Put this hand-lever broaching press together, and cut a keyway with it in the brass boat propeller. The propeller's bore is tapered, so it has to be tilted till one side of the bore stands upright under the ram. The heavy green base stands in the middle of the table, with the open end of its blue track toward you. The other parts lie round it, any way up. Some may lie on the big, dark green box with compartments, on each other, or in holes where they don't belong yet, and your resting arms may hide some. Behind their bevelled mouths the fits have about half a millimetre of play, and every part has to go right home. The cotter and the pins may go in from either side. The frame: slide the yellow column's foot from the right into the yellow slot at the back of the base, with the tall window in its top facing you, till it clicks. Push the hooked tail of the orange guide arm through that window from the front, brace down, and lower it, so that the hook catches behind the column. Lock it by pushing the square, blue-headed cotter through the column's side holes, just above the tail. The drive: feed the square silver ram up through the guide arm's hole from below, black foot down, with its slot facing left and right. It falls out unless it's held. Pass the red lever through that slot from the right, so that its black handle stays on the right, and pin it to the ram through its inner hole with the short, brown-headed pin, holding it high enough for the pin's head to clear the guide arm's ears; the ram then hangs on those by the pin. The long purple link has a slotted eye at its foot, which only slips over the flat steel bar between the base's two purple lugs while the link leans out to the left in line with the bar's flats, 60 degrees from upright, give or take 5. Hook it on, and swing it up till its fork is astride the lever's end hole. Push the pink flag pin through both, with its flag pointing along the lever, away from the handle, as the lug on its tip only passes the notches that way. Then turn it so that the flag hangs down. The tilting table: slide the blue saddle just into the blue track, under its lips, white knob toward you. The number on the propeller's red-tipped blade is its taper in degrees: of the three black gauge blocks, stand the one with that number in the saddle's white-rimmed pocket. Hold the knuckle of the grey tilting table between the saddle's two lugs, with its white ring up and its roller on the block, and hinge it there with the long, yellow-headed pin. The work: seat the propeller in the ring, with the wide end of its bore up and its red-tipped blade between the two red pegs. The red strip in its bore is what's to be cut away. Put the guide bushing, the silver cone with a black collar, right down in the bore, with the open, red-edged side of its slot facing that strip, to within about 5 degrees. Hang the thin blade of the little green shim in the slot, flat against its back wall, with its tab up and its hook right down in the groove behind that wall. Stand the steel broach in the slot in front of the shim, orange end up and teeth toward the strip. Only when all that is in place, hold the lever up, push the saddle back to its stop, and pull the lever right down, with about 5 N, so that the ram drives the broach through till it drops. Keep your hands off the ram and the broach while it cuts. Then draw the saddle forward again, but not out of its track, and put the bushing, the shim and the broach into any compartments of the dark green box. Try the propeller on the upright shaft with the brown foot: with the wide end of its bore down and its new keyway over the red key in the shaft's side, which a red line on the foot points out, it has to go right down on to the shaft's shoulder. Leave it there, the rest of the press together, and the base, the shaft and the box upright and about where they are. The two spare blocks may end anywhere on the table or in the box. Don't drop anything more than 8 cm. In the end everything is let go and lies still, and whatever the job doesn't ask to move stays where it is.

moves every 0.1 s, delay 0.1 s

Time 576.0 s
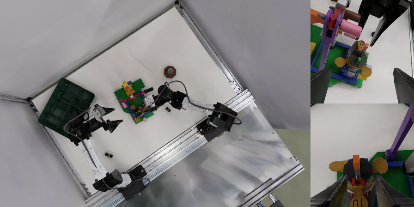C585 R479813267413526458458504591036 L453787256580527554560464429075

R520478502503497502500 L513501492496502503500
R513485501505499502500 L526502484492503507500
R507490499506500503500 L537504476488504510500
R504493497506499503500 L532501478490503509500
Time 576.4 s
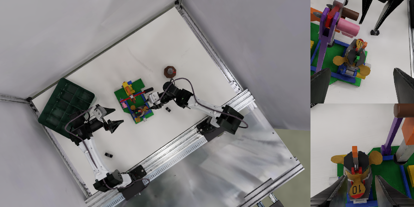C585 R484808270412526460459503591036 L456788254580531551560463429075

R505493498507501503500 L530501476491501510494
R505492498508502504500 L526505474489499511494
R506491498509503505500 L530511470486499513495
R504490497508502505500 L523507478490499511500
